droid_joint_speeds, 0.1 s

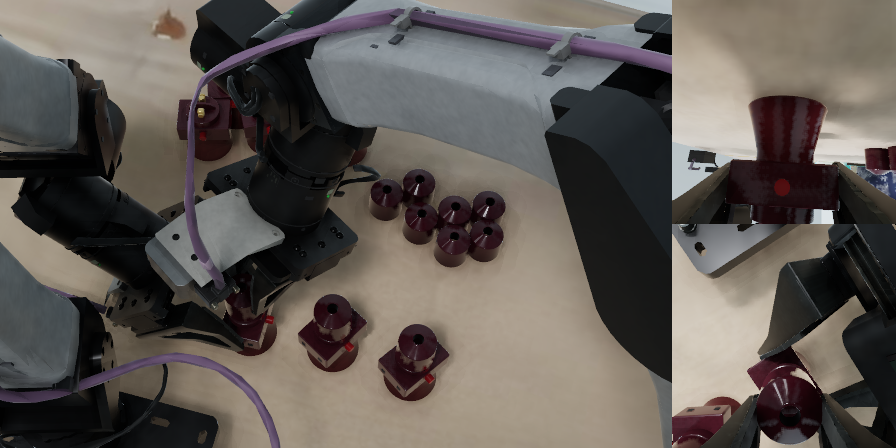R joints 59 116 84 -57 -27 -88, 130 134 86, -38 25 -89, 54 84 0, 28. L joints 16 85 23 -48 44 -66, 124 144 42, -5 -73 -68, 100 -2 -6, 48. Camera -117 2 711, 45 12 -89, 25 -97 0

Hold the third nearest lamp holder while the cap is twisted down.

[0.02, -0.32, -0.48, 0.53, 0.06, 0.84, 1.00, 0.00, 0.06, 0.03, -0.02, 0.00, 0.02, 0.97]
